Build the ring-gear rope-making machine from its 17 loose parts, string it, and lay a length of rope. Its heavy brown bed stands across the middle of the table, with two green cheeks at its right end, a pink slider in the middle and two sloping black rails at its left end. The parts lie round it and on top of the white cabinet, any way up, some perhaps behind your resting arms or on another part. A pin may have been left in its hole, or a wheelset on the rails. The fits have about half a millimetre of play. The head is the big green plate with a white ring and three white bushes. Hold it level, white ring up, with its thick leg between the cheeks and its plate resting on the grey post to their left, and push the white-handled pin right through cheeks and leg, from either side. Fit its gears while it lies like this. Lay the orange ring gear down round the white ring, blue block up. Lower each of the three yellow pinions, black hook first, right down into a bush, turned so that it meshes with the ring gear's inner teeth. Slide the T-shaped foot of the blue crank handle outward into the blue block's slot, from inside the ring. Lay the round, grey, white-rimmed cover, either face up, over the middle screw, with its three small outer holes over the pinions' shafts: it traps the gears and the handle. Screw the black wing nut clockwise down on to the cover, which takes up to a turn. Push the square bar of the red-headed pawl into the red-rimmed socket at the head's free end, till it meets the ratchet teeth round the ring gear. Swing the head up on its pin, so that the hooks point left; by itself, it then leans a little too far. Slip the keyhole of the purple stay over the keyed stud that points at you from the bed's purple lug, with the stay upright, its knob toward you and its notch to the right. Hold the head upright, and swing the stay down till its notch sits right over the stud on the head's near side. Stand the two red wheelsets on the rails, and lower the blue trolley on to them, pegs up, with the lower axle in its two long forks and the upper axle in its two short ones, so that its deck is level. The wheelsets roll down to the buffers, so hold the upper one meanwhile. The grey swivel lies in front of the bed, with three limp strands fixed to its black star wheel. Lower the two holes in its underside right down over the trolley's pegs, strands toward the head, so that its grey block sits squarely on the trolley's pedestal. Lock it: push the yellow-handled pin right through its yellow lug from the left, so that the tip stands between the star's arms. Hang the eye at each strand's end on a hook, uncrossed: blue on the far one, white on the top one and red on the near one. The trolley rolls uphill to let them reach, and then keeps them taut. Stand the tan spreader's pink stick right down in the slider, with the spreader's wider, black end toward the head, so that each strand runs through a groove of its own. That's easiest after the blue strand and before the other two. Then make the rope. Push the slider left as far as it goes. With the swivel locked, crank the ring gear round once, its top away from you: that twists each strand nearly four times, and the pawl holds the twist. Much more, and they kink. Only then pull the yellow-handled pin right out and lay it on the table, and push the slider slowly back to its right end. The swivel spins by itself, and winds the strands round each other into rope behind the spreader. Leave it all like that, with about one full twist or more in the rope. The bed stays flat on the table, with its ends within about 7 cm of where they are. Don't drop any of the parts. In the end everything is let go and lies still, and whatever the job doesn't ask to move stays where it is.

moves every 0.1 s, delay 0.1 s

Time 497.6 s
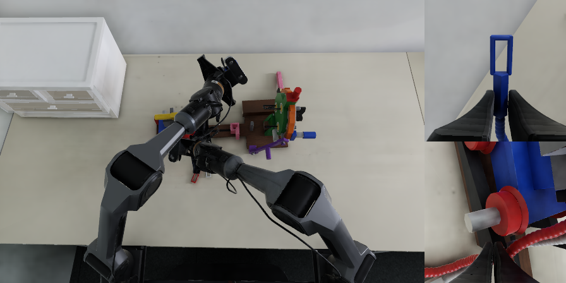C569 R478738344477582552517451585000 L497709389515558580556562445011

R505497504
R504498502
R502499501
hold
R497499499
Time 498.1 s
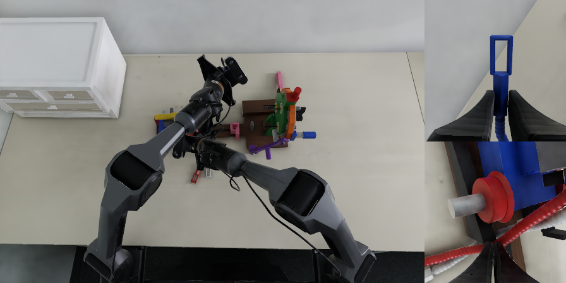C569 R480738345478582552518451585000 L497709389515558580556562445011

R497499499
R497499499
R497499499
R498500499
hold
hold
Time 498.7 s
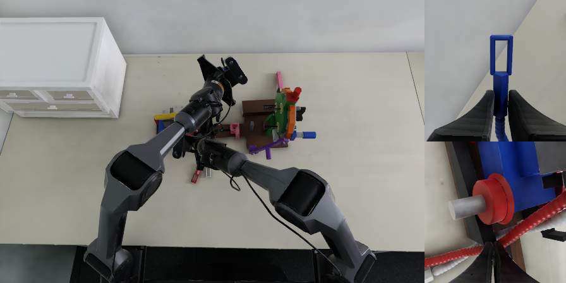C569 R480738345477582552518451585000 L497709389515558580556562445011

R504502499
R509503498
R509508497
R508511498
R508500493
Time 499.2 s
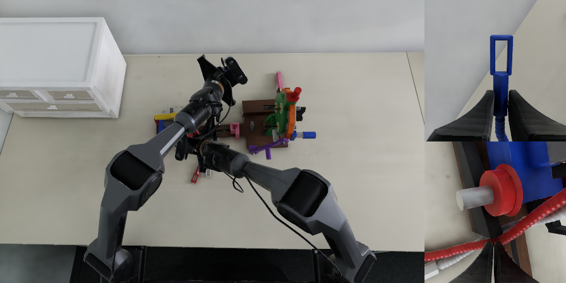C569 R482739344477583551518451586000 L497709389515558580556562445011

R510488488
R511478484
R511474483
R507483487
R505494492
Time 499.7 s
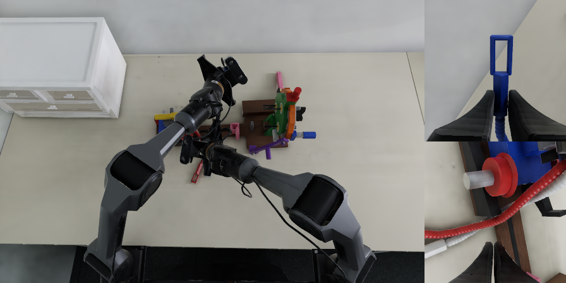C569 R486733340476581553518451585000 L497709389515558580556562445011

R503501496
R503504496
R502503497
R502503497
R502502498
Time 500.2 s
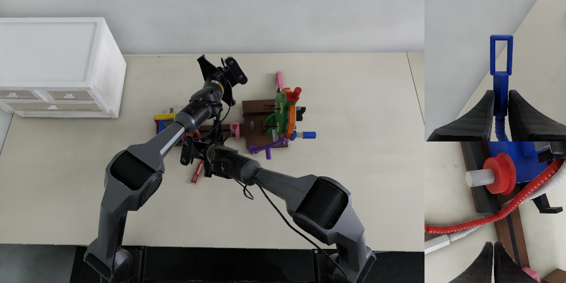C569 R486732339476582553518451585000 L497709389515558580556562445011

R501502498
hold
hold
hold
hold
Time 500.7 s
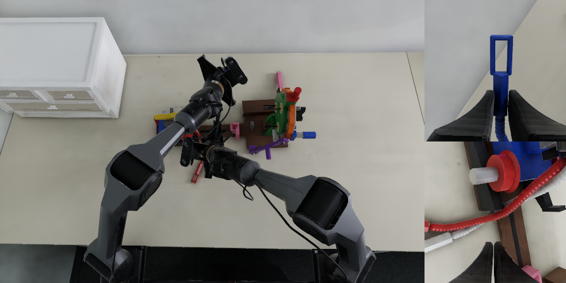C569 R486732338477582552518451585000 L497709389515558580556562445011

R504500501502495494522
R508500501504490489522
R511499502506485485515
R512498502506483483500
R512497503507482483500
R513496504506482483500
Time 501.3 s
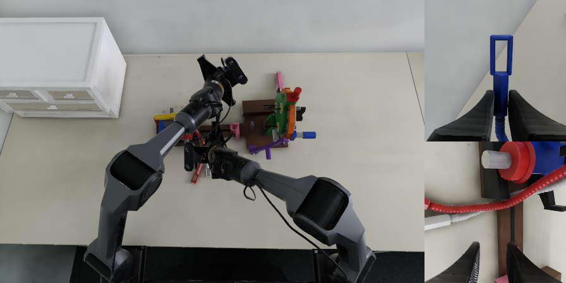C569 R490733338482583553498446584021 L497709389515558580556562445011

R513496504506482483500
R513496504506482483500
R513496505506482483500
R514497506505482483500
R514497507505482483500
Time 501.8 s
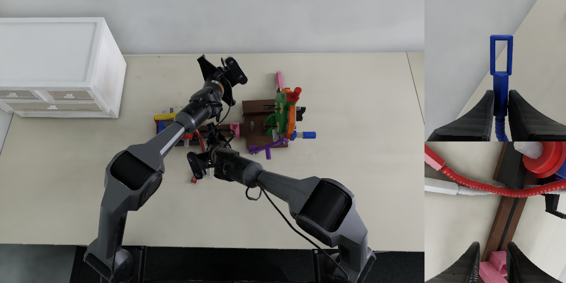C569 R494732338487583554465445576021 L497709389515558580556562445011

R515497508505482483500
R515497509504482483500
R515498509504483483500
R515498509504482483500
R514498508504482483500
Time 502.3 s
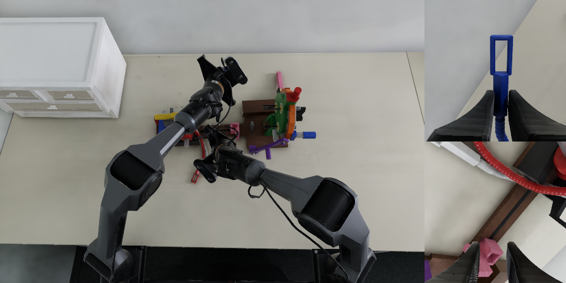C569 R498732340491583555436453561021 L497709389515558580556561445011

R514498509504482483500
R514498509503482483500
R515498509503482483500
R515499509503482483500
R515499509503482483500
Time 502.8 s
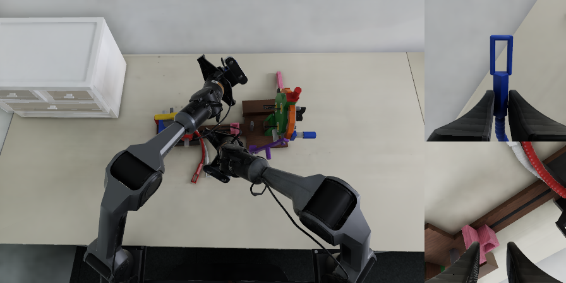C569 R502732342495583556415468541021 L497709389515558580556561445011

R515499509503482483500
R511498507502488488500
R511498507502489489500
R511498507501488489500
R511498507501488489500
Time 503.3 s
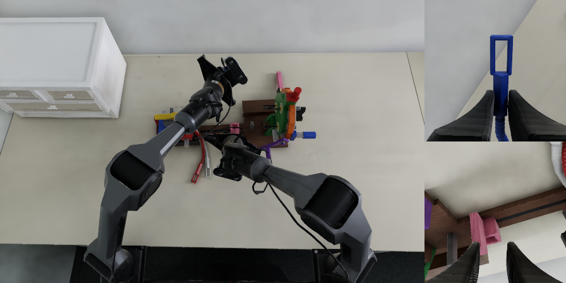C569 R505732343498582557404483522021 L497709389515558580556561445011

R511499507501488488500
R511499506501487488500
R511499505501489489500
R509499505501493492500
R507498504501496495500
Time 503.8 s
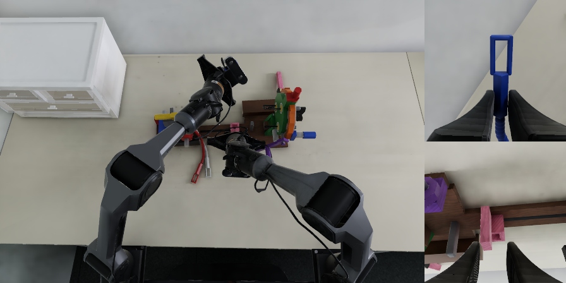C569 R508732344500582557400496506021 L497709389515558580556561445011

R505498504501498497500
R505498504
R505498504
R505498504
R504499503
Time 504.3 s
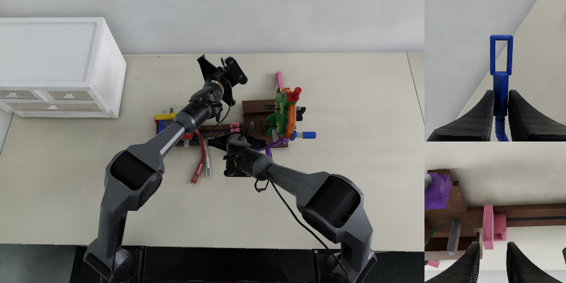C569 R508732345501582557400499503021 L497709389515558580556561445011

R502499502
hold
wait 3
R500506506500498500500
R501511510500497500500
R500515513501496500500
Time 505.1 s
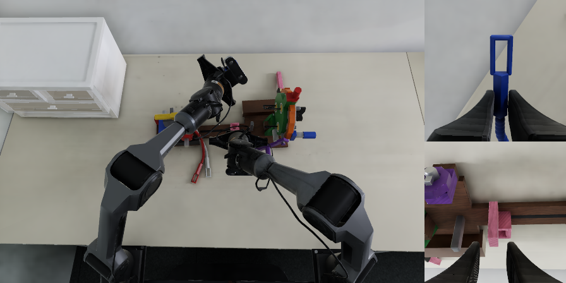C569 R510732346502582558400500503021 L497709389515558580556561445011

R498515509500496501500
R496515506499497501500
R496515505
R496515505
R495514506
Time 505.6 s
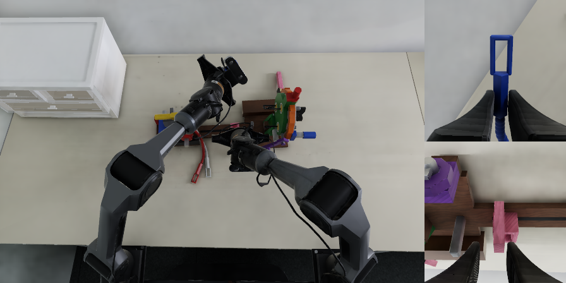C569 R511736350501582558400501500021 L497709389515558580556561445011

R495511505
R495510506
R495510506
R495509506
R495507504
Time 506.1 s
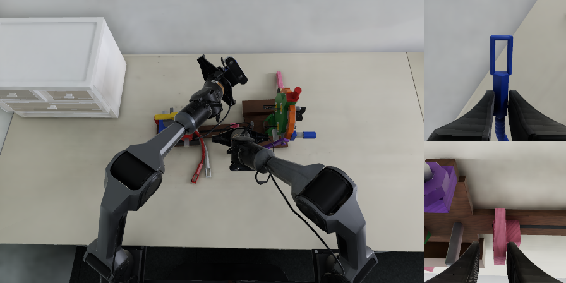C569 R511739351501582558400502499021 L497709389515558580556561445011

R495505503
R495505503
R495505502
R495505502
R496503501
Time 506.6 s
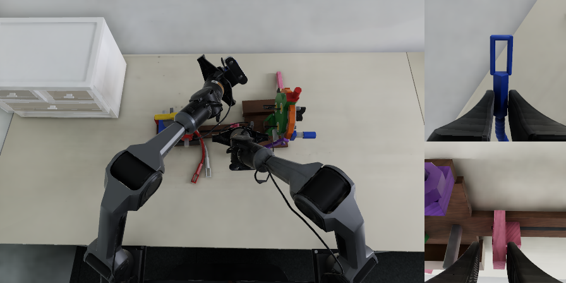C569 R511740352501582557400501499021 L497709389515558580556561445011

R497501501
R498500501
hold
hold
R500501499500499500478
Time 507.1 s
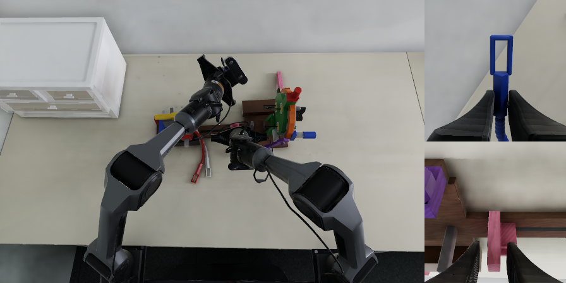C569 R510740352499582557400500499021 L497709389515558580556561445011

R500500500500499500478
R501501499500500500490
R502500500500501500490
R502501500500501500490
R502501500
R502500500
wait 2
R501500496500504500490 L498500498
R501500493500506500490 L497500497
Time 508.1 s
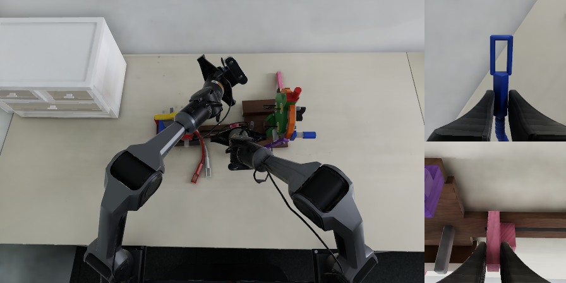C569 R509740352499582558400500497010 L497709389515558580556561445011

R501500489500507500490 L496500496
R502500487500509501490 L495498496
R503500484499510501490 L495495496
R503500481499511500490 L495495496
R503500479498511500490 L496495496
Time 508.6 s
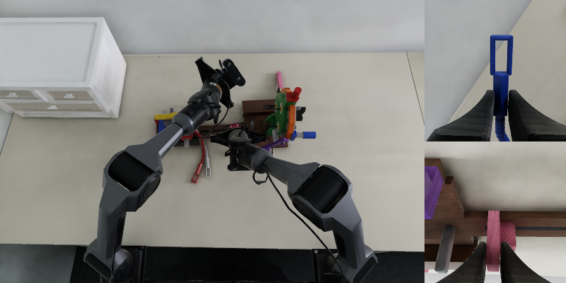C569 R509740352500580560400501499010 L495710387514559579556561444011

R503500476498512500490 L496496496
R503500475497511500490 L497496496
R503500473497512500490 L499495498
R503500472497512500490 L500495499
R504500472497511500490 L500496499
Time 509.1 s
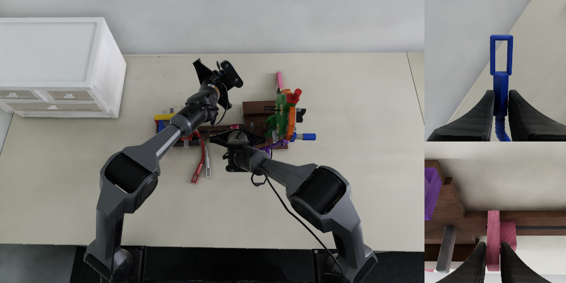C569 R509740351502580560400501503011 L494710386514559579557561444011

R503500474497510500490 L500495499
R503500476497509500490 L500496499
R503500476497508500490 L500496499
R503500477497508500490 L500498500
R503500477497508500490
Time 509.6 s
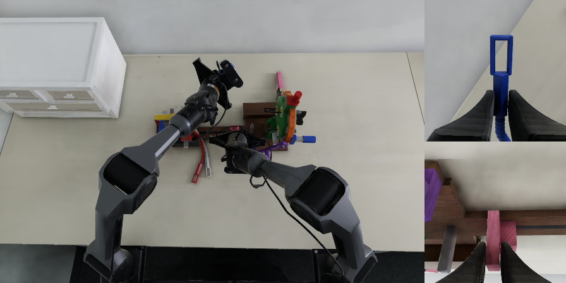C569 R509740350504580560400500506011 L494709386515558580556561445011

R503500477497508500490
R503500477497507500490
R503500477497507500490
R503500477497507500490
R503500477497507500490
R503500477497508500490
R503500477497507500490
R503500477497507500490
R500500500500500500490
hold
R500500498
R499500496
R499499490499503500490
R500497484499505500490
R501496480499507500490
R502496476499509500490
R503496473499510500490
R503496470499511500490
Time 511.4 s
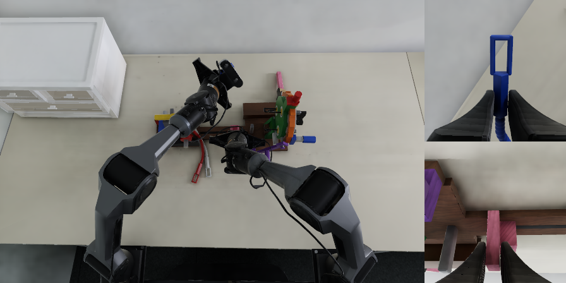C569 R510740350504579561400500506011 L494709386515558580556561445011

R503496468499511500490
R503496467498511500490
R503496467498511500490
R503495467498511500490
R504495470498510500490
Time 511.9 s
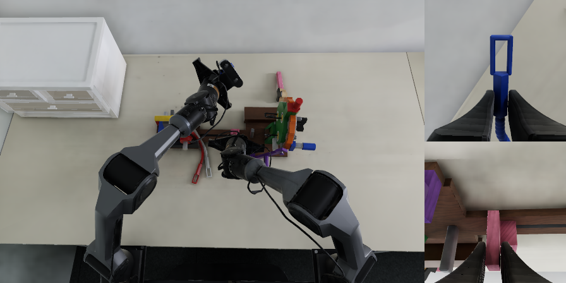C569 R510740346508578562401500512011 L494709386515558580556561445011

R504495473498508500490
R504495476498507500490
R504495477498507500490
R503496481498505500490
R503497485498503500490
R503498488498502500490
R503498487497502500490
R502498490497500500490
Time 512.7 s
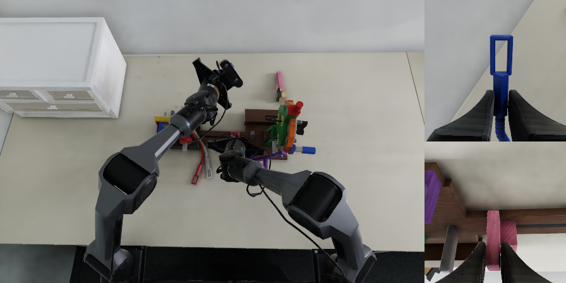C569 R509740345509578562401500514011 L494709386515558580556561445011

R502499493498499499490
R502499495498498499490
R502500497498498499490
R501500496498498500490
R501499496
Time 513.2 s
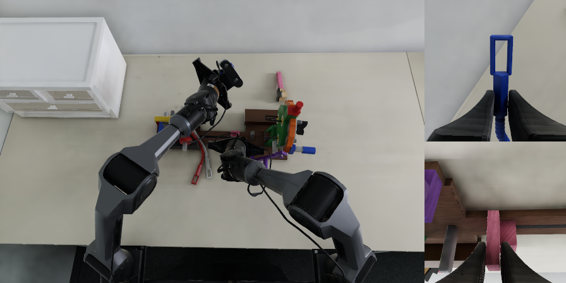C569 R509740345508579561401500512011 L494709386515558580556561445011

R501500496
R501499496
R501499496
R501499496
R501500496
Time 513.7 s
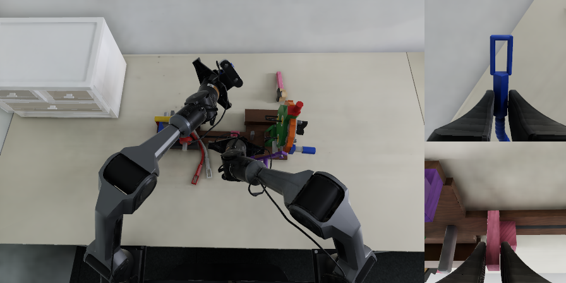C569 R509740345507579561401500511011 L494709386515558580556561445011

R501500496
R501500496
R501500497
R501500497
R502500498
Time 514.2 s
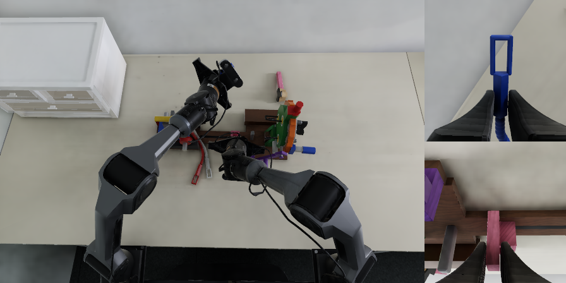C569 R509740345506579561400500510011 L494709386515558580556561445011

R502500498
R502500498
R502499498
R502500498
R502500498
R502500498500501499514
R502500498500501499511
R502500498500501499509
R497498501
R498498503501497499500
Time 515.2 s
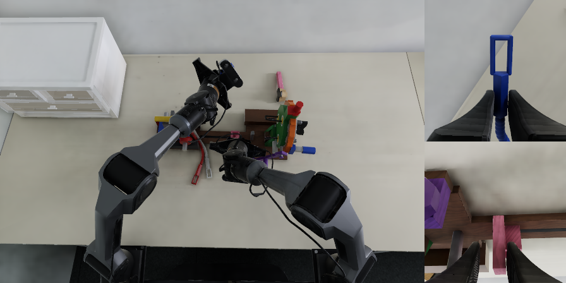C569 R511741343508580559401499514021 L494709386515558580556561445011

R498498503501497499500
R497499503
R497499502
R498499502
R498499502
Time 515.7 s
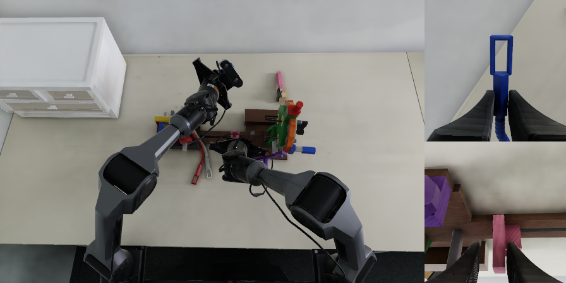C569 R511740344508580559401500513021 L494709386515558580556561445011

R498500501
R498500501
R498500501
R498500500
R498500500
hold
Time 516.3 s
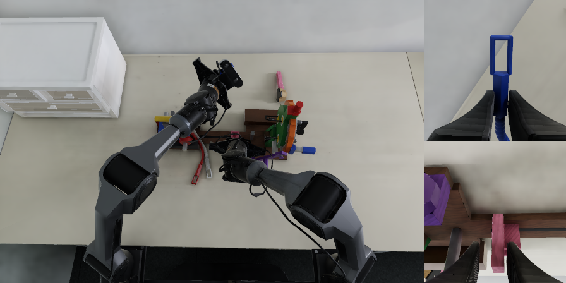C569 R510740344507580560401500512021 L494709386515558580556561445011

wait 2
R498488492500500500508
R496477485501500500508
R499464486501501504500
R504458489501502508500
R509458493501502510500
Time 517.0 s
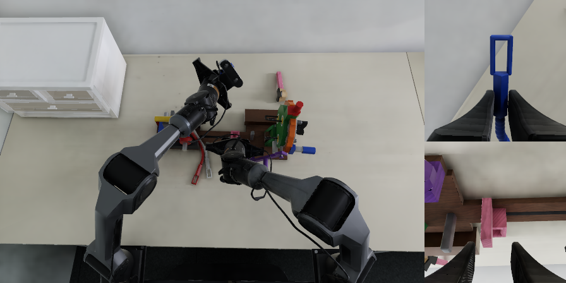C569 R507732341503579562401496510029 L494709386515558580556561445011

R511474495500502507500
R512475498501502508500
R512471499501502510500
R513463500502502513500
R510473500501502510500
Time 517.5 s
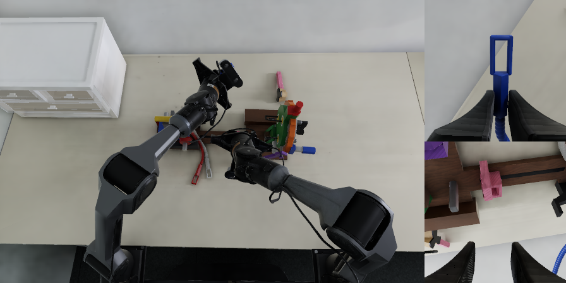C569 R510716341494576565402483511029 L494709386515558580556561445011

R511474501501505513500
R513472502500508516500
R514471505499512520500
R513472506498514521500
R512478507496515522500
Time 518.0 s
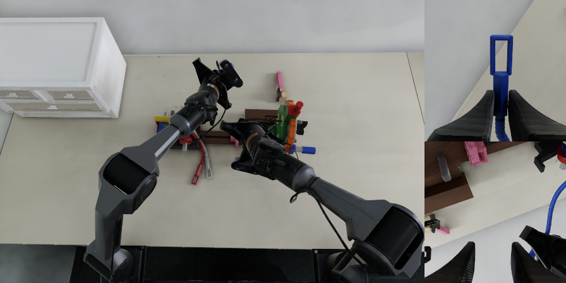C569 R514703343484572568409463518029 L494709386515558580556561445011

R510480509496516522500
R508480511496517522500
R507481511496517522500
R506482511496517522500
R506483512496517523500
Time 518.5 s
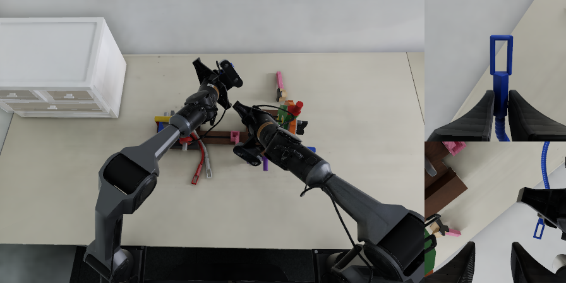C569 R518696347480570568427443537029 L494709386515558580556561445011

R506484512495517523500
R506484513495517523500
R506485513495517522500
R505486513495517522500
R505487514495517522500
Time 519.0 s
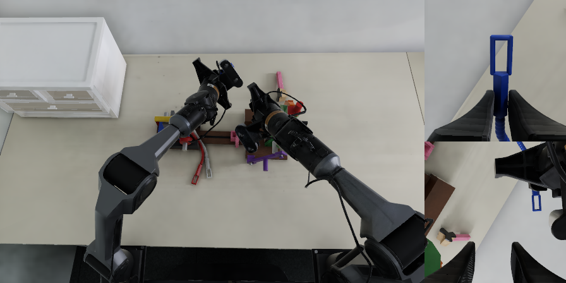C569 R521691351477568569454430554029 L494709386515558580556561445011

R505489515494517522500
R505491515494517522500
R505494516493517522500
R506497516493516522500
R506497517493516522500
